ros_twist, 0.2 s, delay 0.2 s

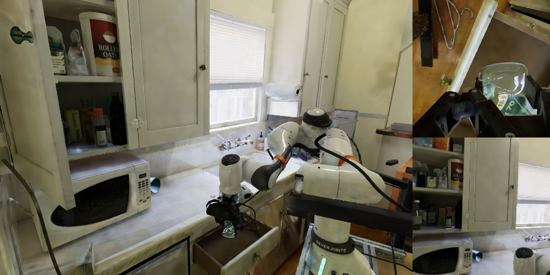R 352 90 31, 5 -13 -99, 99 13 3, 52. Camera 1 806 632, 53 -81 -24, -84 -55 0

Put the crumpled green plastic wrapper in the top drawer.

twist: {linear: {x: 0.059, y: -0.062, z: -0.108}, angular: {x: 0.00, y: -0.04, z: 0.00}}
gripper: {position: 0.012}
